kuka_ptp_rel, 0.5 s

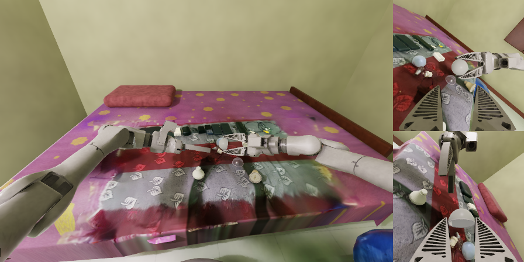R joints -3 -58 -66 -71 13 35 26, 661 -119 137, 51 78 -37, 68 -10 73, 60. L joints 9 33 35 -69 -46 43 -56, 615 -6 142, 20 -91 -36, -76 -37 54, 81. Base. Camera 44 24 615, 84 0 -54, 0 -100 0

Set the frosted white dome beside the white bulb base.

R: PTP_REL {A1 -3.49, A2 1.41, A3 0.44, A4 2.41, A5 6.47, A6 3.16, A7 -1.15}
R: GRIP(56.8)
L: PTP_REL {A1 0.98, A2 -1.59, A3 -1.51, A4 2.61, A5 -1.99, A6 -1.20, A7 -0.34}
L: GRIP(81.9)
